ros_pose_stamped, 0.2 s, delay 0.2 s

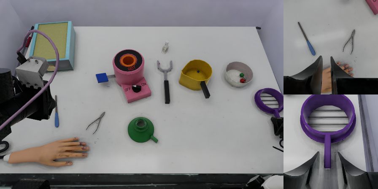R 267 -496 29, 94 0 -35, 0 -100 0, 26. L 249 274 200, 74 -19 -64, -22 -97 2, 11. Camera -35 16 727, 51 -1 -86, -1 -100 1
right_pose: {position: {x: 0.2667, y: -0.4956, z: 0.0289}, orientation: {x: -0.820, y: 0.000, z: -0.572, w: 0.000}}
right_gripper: {position: 0.0258}
left_pose: {position: {x: 0.2487, y: 0.2740, z: 0.2004}, orientation: {x: 0.901, y: -0.097, z: 0.419, w: 0.058}}
left_gripper: {position: 0.0111}

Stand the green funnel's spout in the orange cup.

right_pose: {position: {x: 0.2666, y: -0.4945, z: 0.0414}, orientation: {x: -0.820, y: -0.001, z: -0.572, w: 0.002}}
right_gripper: {position: 0.0268}
left_pose: {position: {x: 0.2456, y: 0.2089, z: 0.1820}, orientation: {x: 0.915, y: -0.165, z: 0.357, w: 0.092}}
left_gripper: {position: 0.0261}
